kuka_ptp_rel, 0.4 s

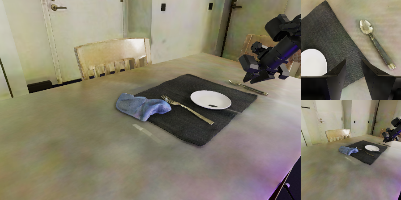R joints -28 124 88 -26 -12 4, 467 -210 64, 51 -3 -86, -43 -87 -22, 30. Camera 194 512 331, 66 -58 -47, -64 -77 3

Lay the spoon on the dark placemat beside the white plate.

PTP_REL {A1 -1.95, A2 3.80, A3 5.92, A4 -3.68, A5 -1.25, A6 -9.99}
GRIP(29.6)
